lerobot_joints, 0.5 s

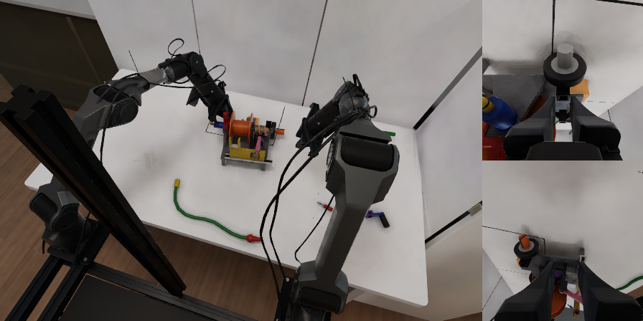R joints 2 114 -86 26 62 70, 409 -207 130, 7 39 -92, -98 -15 -14, 30. L joints -19 140 -123 -28 65 -106, 484 39 87, 7 -50 -86, 99 13 1, 18. Camera -159 -195 799, 55 16 -82, 29 -96 0
{"right_j1.pos": 2.1, "right_j2.pos": 113.9, "right_j3.pos": -85.7, "right_j4.pos": 25.7, "right_j5.pos": 61.6, "right_j6.pos": 70.3, "right_grip.pos": 30, "left_j1.pos": -18.9, "left_j2.pos": 140.4, "left_j3.pos": -123.3, "left_j4.pos": -28.1, "left_j5.pos": 64.6, "left_j6.pos": -106.3, "left_grip.pos": 18}

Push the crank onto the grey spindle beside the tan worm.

{"right_j1.pos": -3.1, "right_j2.pos": 108.6, "right_j3.pos": -75.9, "right_j4.pos": 17.2, "right_j5.pos": 57.7, "right_j6.pos": 63.8, "right_grip.pos": 39, "left_j1.pos": -19.0, "left_j2.pos": 141.0, "left_j3.pos": -123.3, "left_j4.pos": -27.9, "left_j5.pos": 64.2, "left_j6.pos": -106.3, "left_grip.pos": 0}
